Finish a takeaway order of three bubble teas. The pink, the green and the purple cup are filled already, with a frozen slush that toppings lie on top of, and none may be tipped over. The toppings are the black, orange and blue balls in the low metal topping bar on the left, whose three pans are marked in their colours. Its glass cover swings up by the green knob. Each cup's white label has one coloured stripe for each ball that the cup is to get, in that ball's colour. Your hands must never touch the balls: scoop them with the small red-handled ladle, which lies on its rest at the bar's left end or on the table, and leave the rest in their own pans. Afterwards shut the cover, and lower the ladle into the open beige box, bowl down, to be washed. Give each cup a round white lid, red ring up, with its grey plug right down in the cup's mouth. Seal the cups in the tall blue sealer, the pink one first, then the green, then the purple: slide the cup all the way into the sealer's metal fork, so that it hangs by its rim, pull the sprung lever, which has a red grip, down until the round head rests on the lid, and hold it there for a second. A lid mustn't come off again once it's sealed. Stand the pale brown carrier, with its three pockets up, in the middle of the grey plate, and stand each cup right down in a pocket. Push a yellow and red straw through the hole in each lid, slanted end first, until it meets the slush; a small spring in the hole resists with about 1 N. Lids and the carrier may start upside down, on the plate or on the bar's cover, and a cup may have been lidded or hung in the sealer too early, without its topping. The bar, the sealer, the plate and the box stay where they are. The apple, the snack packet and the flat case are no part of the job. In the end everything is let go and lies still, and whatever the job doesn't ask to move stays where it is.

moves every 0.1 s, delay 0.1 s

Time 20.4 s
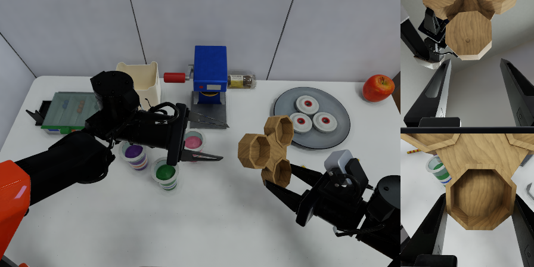C560 R537616297429534562570525567059 L512597304598510486517441579052

R502530490490497484490 L468508508512499513500
R502531490490497484490 L468509509512498513500
R503531490490497483490 L468511510512498514500
R503531490490497483490 L468513510512498514500
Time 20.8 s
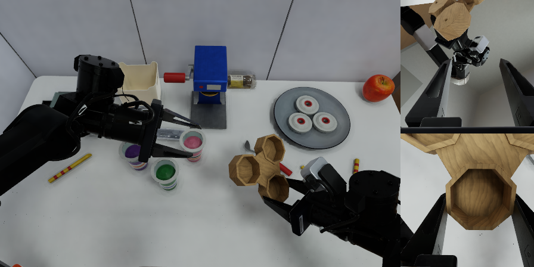C560 R539629293439558553573517566059 L499601306595530491529430566051

R502531490490497483490 L469515511511498514500
R502532489490497483490 L469517511511498514500
R502532489490496483490 L469516510512498514500
R502532489490496483490 L469515510512498514500
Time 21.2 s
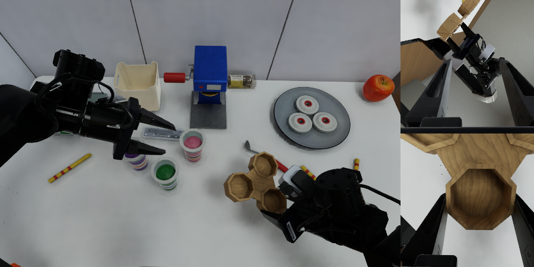C560 R541643289455580541574507567059 L485607311586551502544425550051

R502533490490497483490 L468514509512498514500
R502534490491497484490 L468514508513499513500
R501531493494497490490 L468513507513499513500
R501528495497499496490 L468514507512498514500
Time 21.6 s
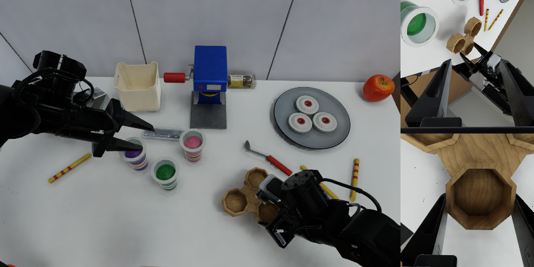C560 R541655286470591530572501569059 L473614315575565514557427536051

R502521496 L468513507513499514500
R502515497 L468513506513499513500
R501508498 L467513507514498513500
R501504498 L467512506514499514500
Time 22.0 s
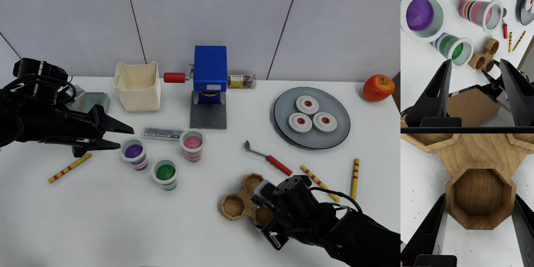C560 R542661286471591530572500569059 L461619318562574526569433526051

R501502499499499499521 L468512506514499514500
R500501499499499499521 L468512506514499513500
R501501499499500499517 L468513506513499513500
L467513506513498514500
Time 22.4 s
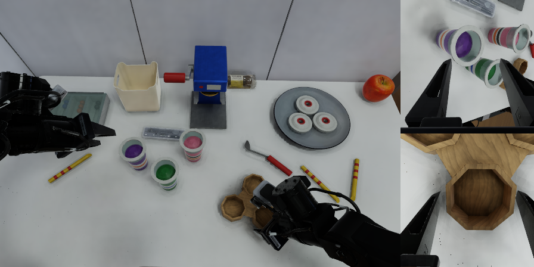C560 R542661285471591529572500569078 L447625322545578544583445512051

R503486497 L469512506513498513500
R505471496 L472511504512499512500
R503470499 L480508502509499508500
R500483501 L478509503509499509500
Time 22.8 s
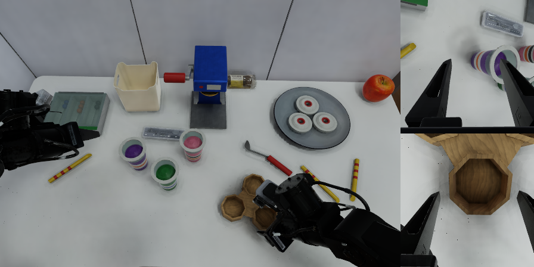C560 R543654284472592529572500569079 L437629325533575557590457505051

R501495501 L471512506512499513500
R501500500 L467514506513499514500
L467515505513499514500
L467515506513498513500
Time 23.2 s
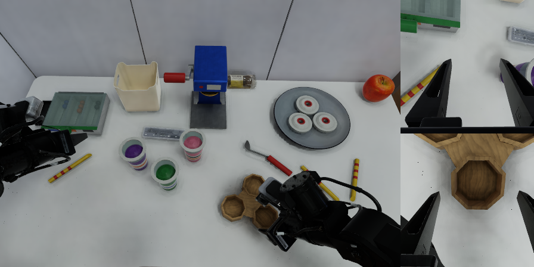C560 R543653284472592529572500569079 L425634328519568571597474498051

L468515505512498513500
L479511502507498508500
L483511502505498506500
L482510504507499508500
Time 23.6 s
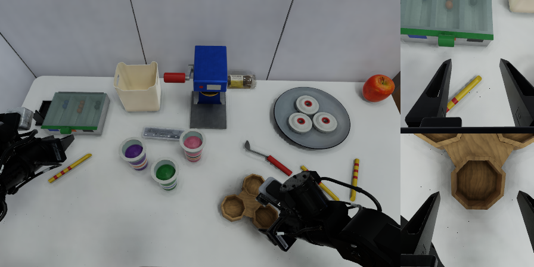C560 R543653284472592529572500569079 L416636330510558581599488497051

L482513503506499508500
L486513502503499506500
L491512504501500503500
L494510505501500502500
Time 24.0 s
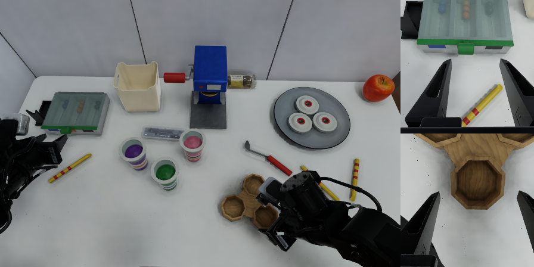C560 R543653284472592529572500569079 L410639332504552586600496497051

L495510505
L496511504500500502500
L496510505
L496510504500500502500
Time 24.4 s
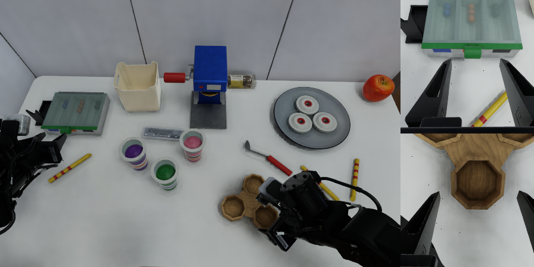C560 R543653284472592529572500569079 L408641334503550587600498498051

L497509504
L499507502
L499505500
L500503500
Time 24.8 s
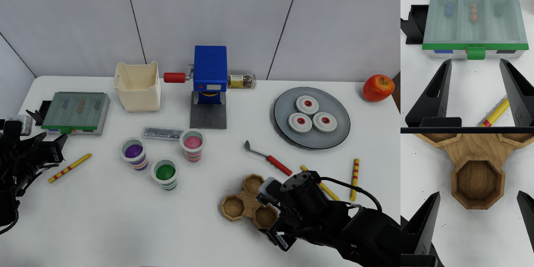C560 R543653284472592529572500569079 L408643335502549587600499498051

L500503500
L500503500
L500503500
hold
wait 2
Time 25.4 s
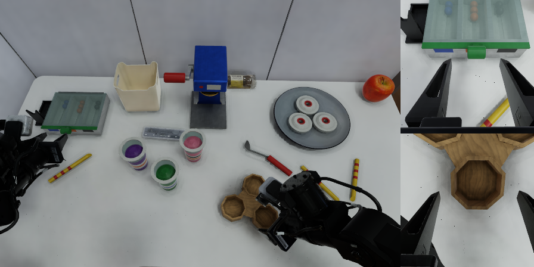C560 R543653284472592529572500569079 L408644335502550587600500497051

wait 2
L502507506
L503513511
L503516510
L502516508
L501512508
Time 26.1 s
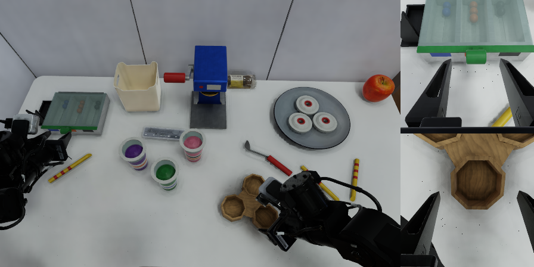C560 R543653284472592529572500569079 L408647339502549587600500497051

L502511507
L501509506
L501506504
L501505505
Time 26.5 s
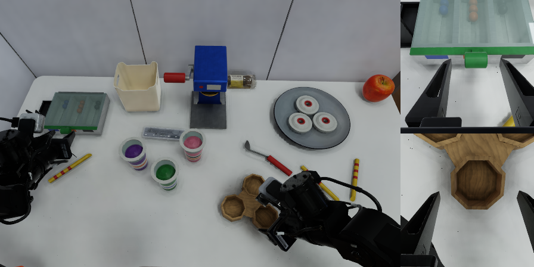C560 R543653284472592529572500569079 L409650341502550587600500497051

L501504506
L500505507
L500503506
L500501503
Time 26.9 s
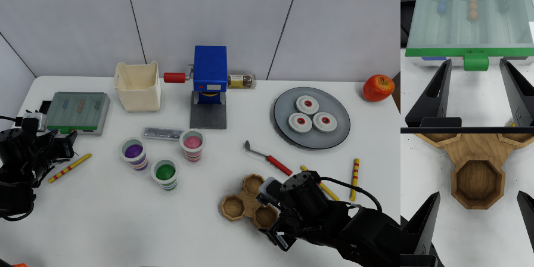C560 R543653284472592529572500569079 L409652342502550586600500497051

L500499502
L500499502500500500460
L500499501500500500460
L500499501500500500464
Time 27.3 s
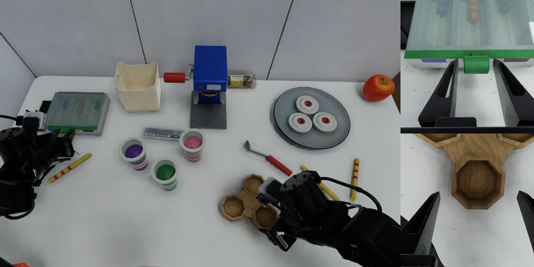C560 R543653284472592529572500569079 L409652343502550587600500497024

L501499500500500500477
L501499500500500500477
L501500500500500500477
L500500500
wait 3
R502496509499500499461 L500485501
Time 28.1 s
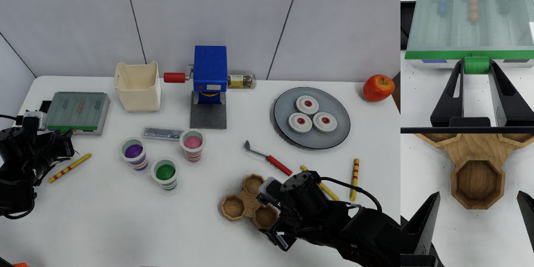C560 R543653284472592529572500569079 L409652343502550587600500497024

R503493518498499498461 L501470502
R502493520499500498475 L500464503
R503493521498500498493 L500458509505500500490
R504492523497499497500 L500458513504500500490
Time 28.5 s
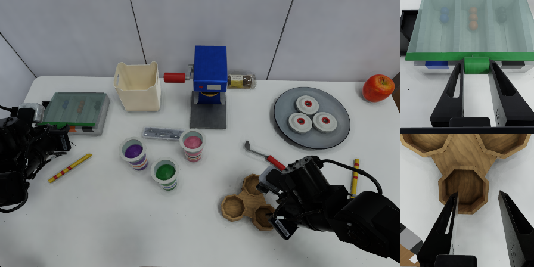C560 R545651290474593526570500571040 L409644344502553585600500498024

R504493523498501497500 L500461514504500500490
R503494524497500497500 L500460521505500500490
R504494526496499496500 L500462525504500500490
R503495524497500497500 L500468523503500500490
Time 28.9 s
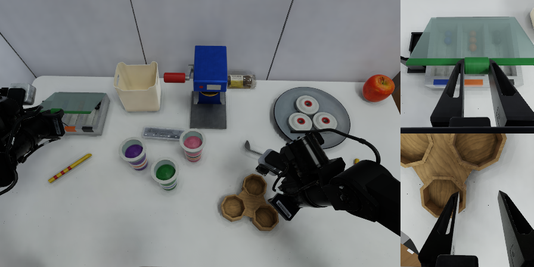C560 R547648299479596521569500572039 L409632350502552585600500498024

R504496526497499496500 L500474525
R506497530496498495500 L500474529
R506499536495499494500 L500476535503500500490
R506500537494499494500 L501480537
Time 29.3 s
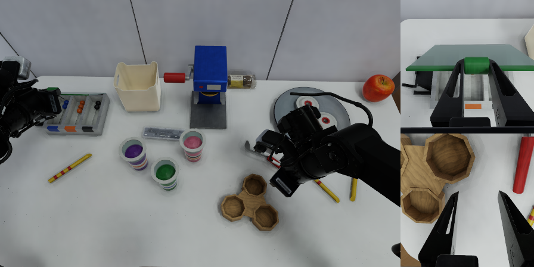C560 R549647309485598514568500574039 L409623360502552585600500498024

R506500537494499493500 L501485539
R507500537495499493500 L501489540
R504508530496499495500 L501494541
R503514522498499497500 L501498541
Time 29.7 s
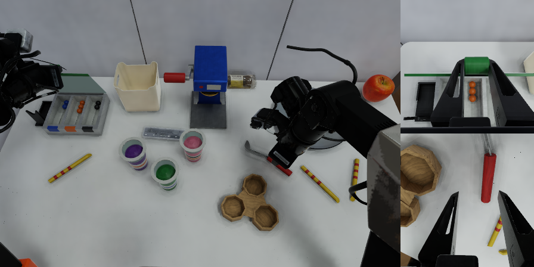C560 R551647322493600507566500575039 L409618374502551586600500498024

R502511511 L501501528
R501504504 L501504524
L501505522
L501504522
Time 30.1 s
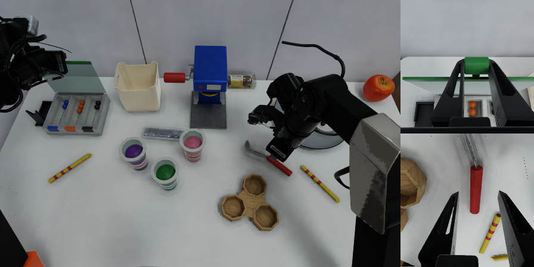C560 R552651325494600504565501576039 L410618383502551586600500498024

L501504514
L501503506
L501501502500501500522
L501501501500501500522
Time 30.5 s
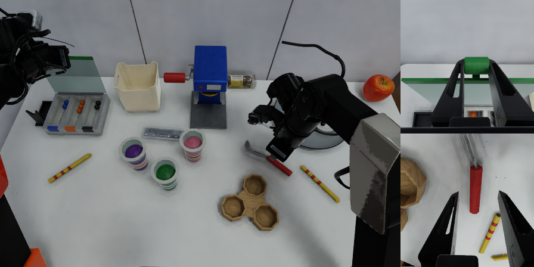C560 R552651325495600504565500576039 L410619386502550586600500498027

L500501501500500500518
hold
hold
hold
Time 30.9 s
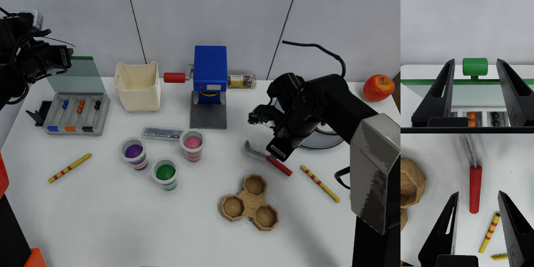C560 R552651325495600504565500576039 L410619387502550586600500498045

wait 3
L499497496
L498495492
L498494490
L498491492
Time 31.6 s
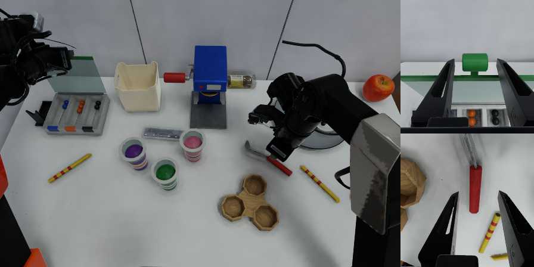C560 R552651325495600504565500576039 L410619385502551586600500498045

L498491493
L499492492
L499493492
L499492492
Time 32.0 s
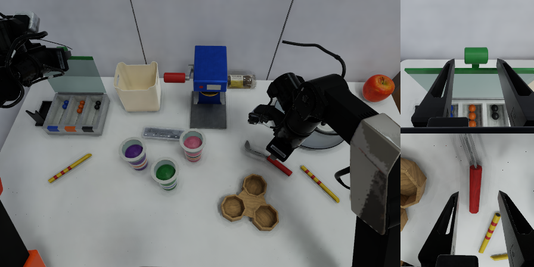C560 R552651325495600504565500576039 L410618382502551586600500498045

L499493494
L499495496
L500497498
L500498499
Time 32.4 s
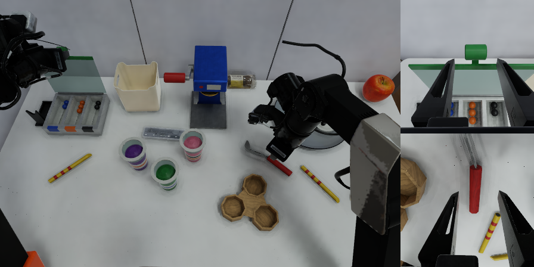C560 R552651325495600504565500576039 L409616381502551586600500498045

L499498499
L499498499
L500498499
hold
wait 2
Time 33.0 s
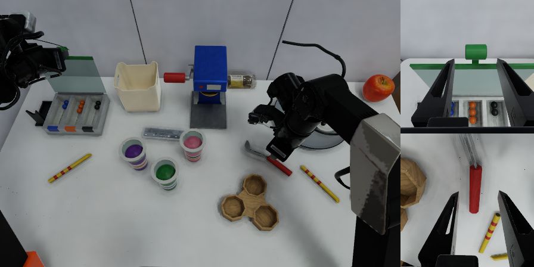C560 R552651325495600505565500576039 L409616381502550586600500498045

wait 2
R498512500
R497523499500501500500
R498528496
R499527496
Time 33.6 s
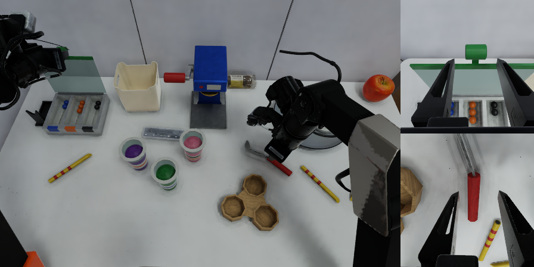C560 R552657325494600506566499575039 L409616381502550586600500498045

R499520497
R499515497
R499510498
R500506498
